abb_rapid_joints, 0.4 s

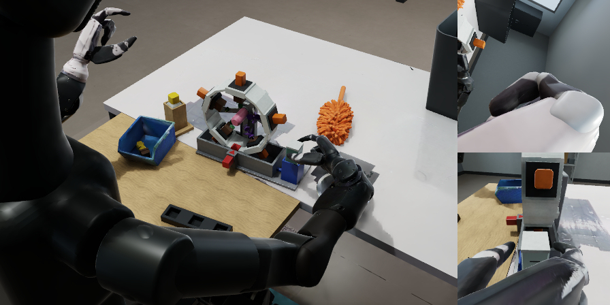R joints -50 -19 4 45 -8 -6 43, 572 -129 106, -6 96 -26, 100 7 3, 49, tips -13 81 170, -12 140 177, -20 99 121, -39 101 117, -57 106 111. L joints -26 47 -15 -30 8 9 35, 412 208 403, 59 -79 17, 18 33 93, 43, tips 8 95 165, 7 157 177, 24 114 117, 31 107 108, 55 106 110. Camera -214 -485 834, 62 44 -65, 57 -82 -2
T_ROB_R: MoveAbsJ [-50.5,-19.0,4.5,45.2,-8.4,-5.8,43.2], vmax, fine, tool0;
T_ROB_R: g_MoveTo 49.2;
T_ROB_R: Set_thumb [-13.4,81.5,169.6];
T_ROB_R: Set_index [-11.8,140.4,176.7];
T_ROB_R: Set_middle [-20.1,98.5,121.2];
T_ROB_R: Set_ring [-39.3,100.6,116.9];
T_ROB_R: Set_little [-57.2,106.4,111.3];
T_ROB_L: MoveAbsJ [-26.2,47.0,-15.5,-30.4,8.1,9.3,34.7], vmax, fine, tool0;
T_ROB_L: g_MoveTo 42.6;
T_ROB_L: Set_thumb [7.8,94.6,164.8];
T_ROB_L: Set_index [6.5,156.5,176.6];
T_ROB_L: Set_middle [24.0,113.7,116.9];
T_ROB_L: Set_ring [30.9,106.5,108.3];
T_ROB_L: Set_little [54.8,106.0,110.2];

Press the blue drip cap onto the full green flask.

T_ROB_R: MoveAbsJ [-51.3,-21.1,3.7,47.7,-6.9,-8.0,45.1], vmax, fine, tool0;
T_ROB_R: g_MoveTo 54.1;
T_ROB_R: Set_thumb [-13.5,82.2,169.4];
T_ROB_R: Set_index [-11.9,139.5,176.5];
T_ROB_R: Set_little [-57.1,106.4,111.2];
T_ROB_L: g_MoveTo 47.2;
T_ROB_L: Set_thumb [7.9,95.3,164.7];
T_ROB_L: Set_little [54.8,106.1,110.0];
